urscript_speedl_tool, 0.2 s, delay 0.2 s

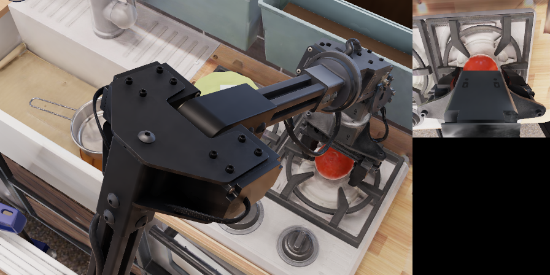R 150 558 324, 0 100 -2, 80 -1 -60, 56. Camera 600, 0 84 54, 100 0 0

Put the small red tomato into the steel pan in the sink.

speedl(in_tool([-0.002, -0.002, 0.000, -0.03, 0.02, 0.00]), a=5)
rq_move(195)
